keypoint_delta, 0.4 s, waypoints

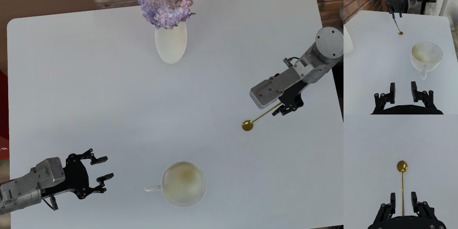R 231 935 262, -29 93 -24, -58 3 81, 29. L -143 881 108, 84 44 33, 37 -1 -93, 30. Camera 1010, 0 97 25, 100 0 0

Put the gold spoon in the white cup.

R541512530518511520516508529 L499500501499499505502499496
